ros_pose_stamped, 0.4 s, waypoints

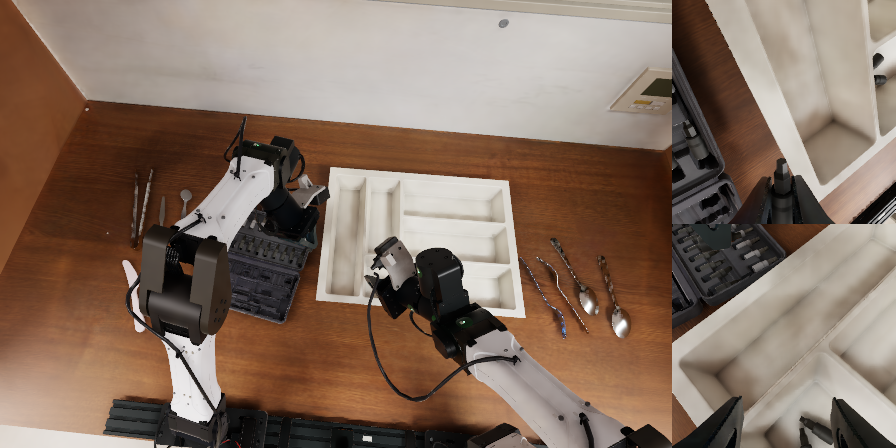R 302 -36 116, 51 56 -65, 72 -69 -3, 44. L 358 106 101, -21 -45 -87, -29 -82 49, 11. Camera 58 35 845, 43 3 -90, 10 -99 2
right_pose: {position: {x: 0.3020, y: -0.0363, z: 0.1164}, orientation: {x: -0.839, y: -0.351, z: -0.376, w: 0.177}}
right_gripper: {position: 0.0440}
left_pose: {position: {x: 0.3579, y: 0.1055, z: 0.1012}, orientation: {x: 0.952, y: -0.172, z: -0.067, w: 0.247}}
left_gripper: {position: 0.0109}

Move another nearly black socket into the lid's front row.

right_pose: {position: {x: 0.3084, y: -0.0446, z: 0.1136}, orientation: {x: -0.899, y: -0.276, z: -0.316, w: 0.130}}
right_gripper: {position: 0.0430}
left_pose: {position: {x: 0.3679, y: 0.1750, z: 0.0990}, orientation: {x: 0.979, y: -0.141, z: -0.028, w: 0.148}}
left_gripper: {position: 0.0046}
